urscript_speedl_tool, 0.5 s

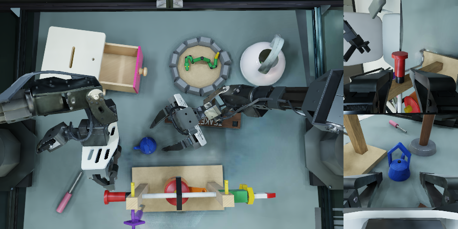R -35 824 37, -82 38 -44, -48 -1 88, 61. L -130 656 -65, 1 64 -77, -2 77 64, 23. Camera 858, 0 99 12, 100 0 0

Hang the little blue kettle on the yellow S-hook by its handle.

speedl(in_tool([0.003, -0.002, 0.036, 0.00, 0.00, 0.00]), a=5) # right
rq_move(0) # right
speedl(in_tool([0.000, 0.000, 0.000, 0.00, 0.00, 0.00]), a=5) # left
rq_move(156) # left
